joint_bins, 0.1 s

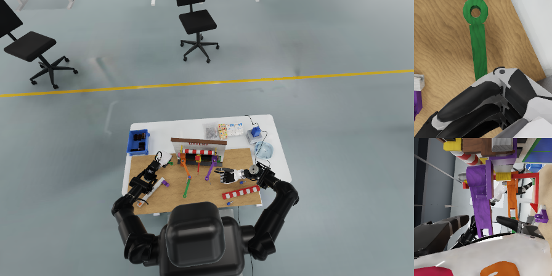R joints 71 -38 -21 70 67 16 -41, 395 -86 208, 29 94 19, 9 17 -98, 35, tips -25 116 190, -27 171 196, -32 130 140, -50 131 137, -69 135 136. L joints -44 22 -27 -56 127 -7 2, 502 234 80, 3 -6 -100, 87 -50 6, 13, tips 24 129 188, 25 166 193, 33 132 138, 50 134 137, 68 137 134. Camera 8 -25 1314, 49 -1 -87, -2 -100 0

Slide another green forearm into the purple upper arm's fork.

128 128 128 128 128 128 128 100 128 128 128 128 128 128 128 128 128 128 128 128 128 128 128 137 141 124 104 123 131 128 0 128 128 128 128 128 128 128 128 128 128 128 128 128 128 128
